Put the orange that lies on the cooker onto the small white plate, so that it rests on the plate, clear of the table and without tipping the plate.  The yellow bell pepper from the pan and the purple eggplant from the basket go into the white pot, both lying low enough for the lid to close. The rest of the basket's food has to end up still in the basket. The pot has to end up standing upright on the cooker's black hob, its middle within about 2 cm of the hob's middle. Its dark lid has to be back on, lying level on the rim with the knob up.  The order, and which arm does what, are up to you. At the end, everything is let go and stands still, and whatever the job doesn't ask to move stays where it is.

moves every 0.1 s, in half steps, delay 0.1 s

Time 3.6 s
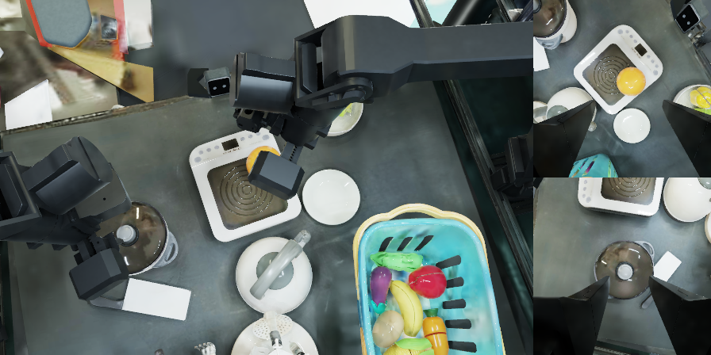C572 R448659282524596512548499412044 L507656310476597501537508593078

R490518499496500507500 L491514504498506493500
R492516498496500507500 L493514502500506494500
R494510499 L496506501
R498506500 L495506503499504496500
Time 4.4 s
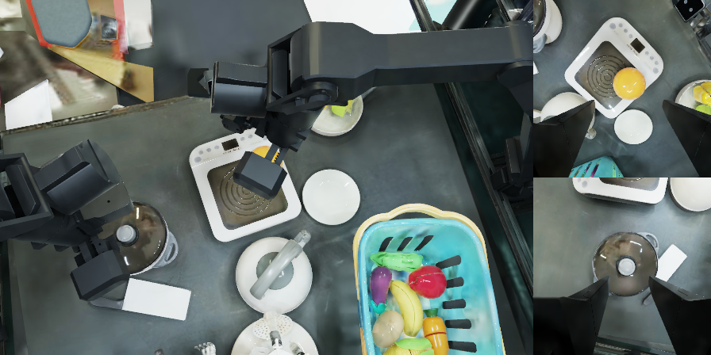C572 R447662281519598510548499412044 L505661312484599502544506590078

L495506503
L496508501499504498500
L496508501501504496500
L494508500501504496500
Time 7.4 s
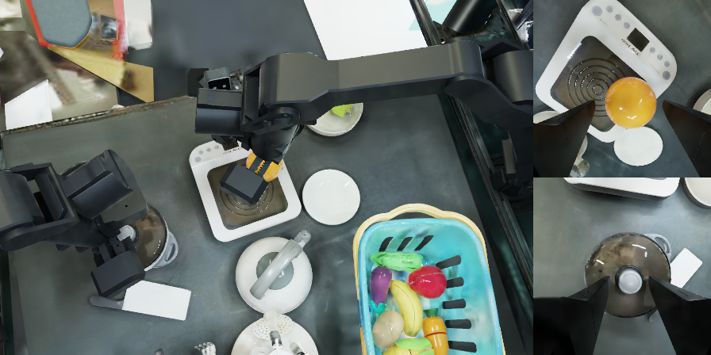C572 R449673283520597510548499413044 L502677313491600502550503586078

R500506500 L500510500
R501506502 L500508502
R501504502 L500508502
L498508500
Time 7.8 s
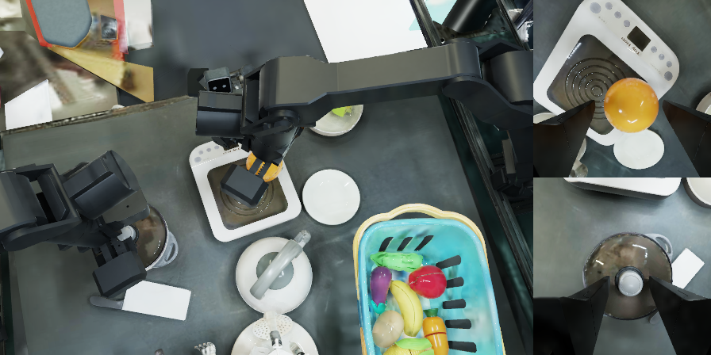C572 R449674283520597510549499413044 L502678313491600502550503586078

L498508501
L500508500
L500510500
L498510500
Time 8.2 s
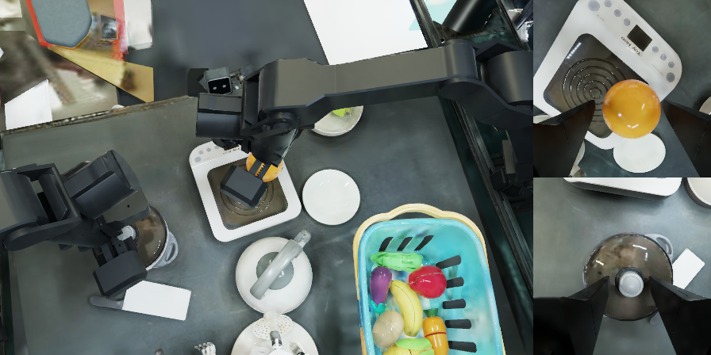C572 R449675283520597510549499413044 L501680313491600502550503586078

R500502498500500500495 L500506502500500500495
R500500500500500500495 L500502500500500500495
R500500500500500500490 L500500500500500500490
R500500500500500500490 L500500498500500500490
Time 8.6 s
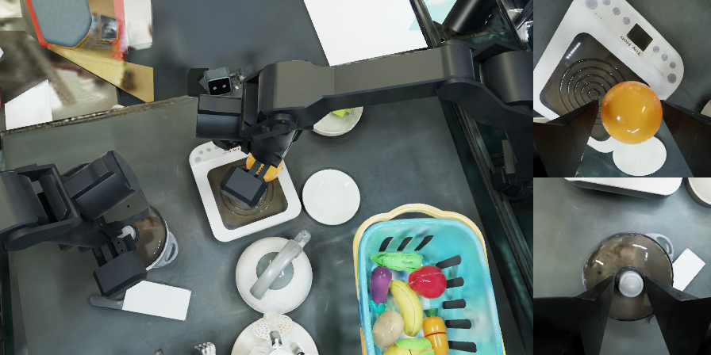C572 R449675283520597510549499413035 L501681313491600502550503586070

R500500500500500500495 L500500500500500500495
R500500500500500500490 L500500500500500500490
R500500500500500500490 L498498500500500500490
R500500500500500500490 L500500500500500500490
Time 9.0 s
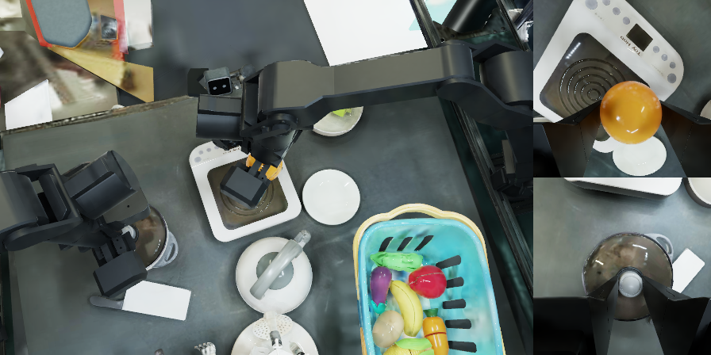C572 R449675283520598510549499413024 L501681313491600502550503586057

R500500500500500500490 L500498500500500500490
R500500500500500500495 L500500500500500500495
R500500500500500500495 L498500500500500500490
R500500500500500500495 L500500500500500500495
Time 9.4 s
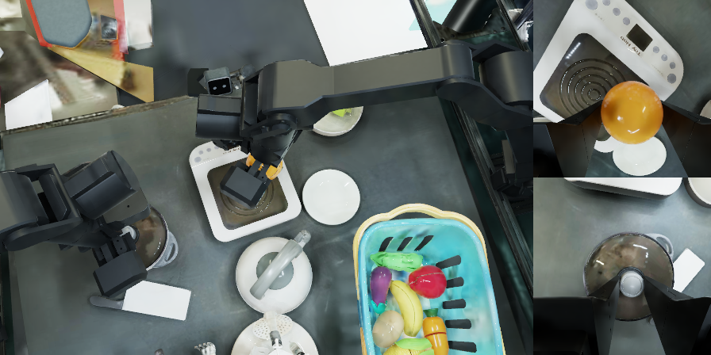C572 R449675283520598510549499413022 L501681313491600502550503586056

R500500500500500500505 L500500500500500500495
L502502500500500500495
L500500500500500500505
hold
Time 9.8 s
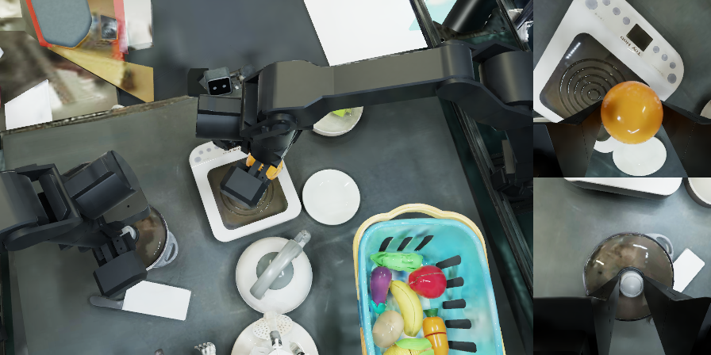C572 R449675283520598510549499413023 L501681313491600502550503586056

hold
hold
hold
R498482500 L504480499
R498462501 L509458498
